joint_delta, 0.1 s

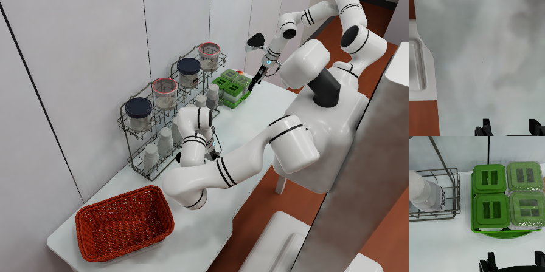R joints 40 50 -151 -92 78 41 41, 375 -371 134, 31 0 -95, -4 -100 -1, 61. L joints -34 -83 118 111 -69 -81 -151, 277 111 155, 8 -34 -94, 100 3 7, 61. Camera -144 757 1102, 39 -56 -73, -82 -58 1

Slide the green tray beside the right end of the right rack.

R490465540470519532490501 L500500500500500500500501
